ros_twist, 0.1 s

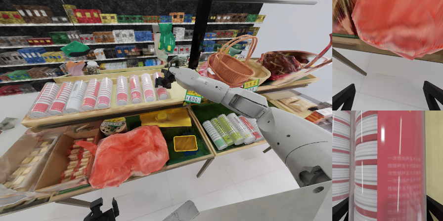R 836 -271 458, 66 14 -74, -17 -93 -33, 78. L 376 294 130, 78 6 -62, -2 -99 -12, 89. Base. Head -28 42. Camera 177 27 858, 65 -35 -67, -47 -88 0

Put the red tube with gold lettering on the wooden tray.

right_twist: {linear: {x: -0.002, y: -0.009, z: -0.003}, angular: {x: -0.02, y: 0.02, z: 0.00}}
right_gripper: {position: 0.090}
left_twist: {linear: {x: 0.000, y: 0.000, z: 0.000}, angular: {x: 0.00, y: 0.00, z: 0.00}}
left_gripper: {position: 0.089}
cmd_vel: {linear: {x: 0.000, y: 0.000}, angular: {z: 0.00}}
head: {pan: 0.00, tilt: 0.00}
